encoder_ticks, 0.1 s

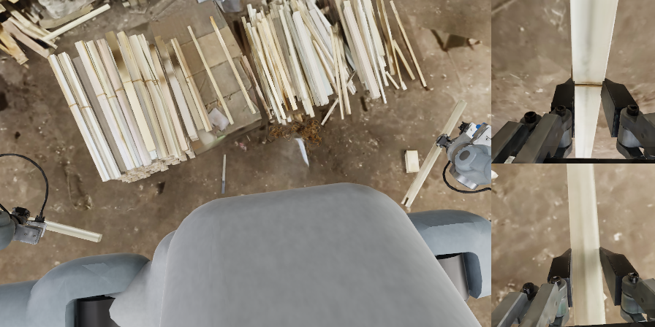R joints -56 -3 -42 94 125 10 16, 248 -643 171, 36 -31 -88, -65 -76 0, 26. L joints 64 6 38 -86 24 4 16, 170 709 163, 13 33 -93, -93 37 0, 21. Camera 96 22 1206, 15 -2 -99, -13 -99 0
1409,2010,1573,3120,3475,2166,2227,26,2777,2113,2476,1068,2320,2098,2233,21

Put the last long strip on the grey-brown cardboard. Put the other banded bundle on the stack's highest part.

1435,1987,1608,3229,3441,2156,2304,0,2771,2226,2470,953,2330,2090,2232,0
